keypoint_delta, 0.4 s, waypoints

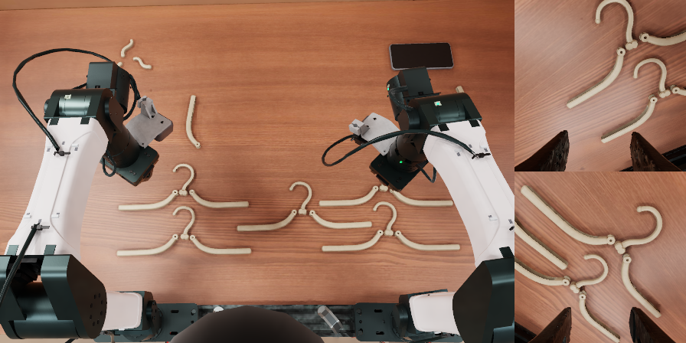R 226 776 250, 1 100 0, 72 0 70, 38. L -244 760 257, 0 100 -1, 83 0 -56, 39. Camera 930, -3 95 31, 100 3 0

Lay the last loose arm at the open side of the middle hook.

R521482506494502506507500504 L500500500496500502504500498
